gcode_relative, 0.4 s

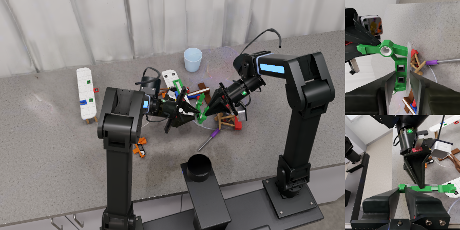R 284 -93 226, -11 84 -53, 89 -15 -43, 10. L 312 -66 179, -15 -88 -44, -32 47 -82, 21. Camera -237 174 1146, 50 -14 -85, -28 -96 0

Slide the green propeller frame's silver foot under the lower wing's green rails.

T1 G91 G1 X0.6 Y1.1 Z1.1 A0.0 B0.0 C0.0 S0.0
T2 G91 G1 X0.0 Y0.0 Z0.0 A0.0 B0.0 C0.0 S36.5
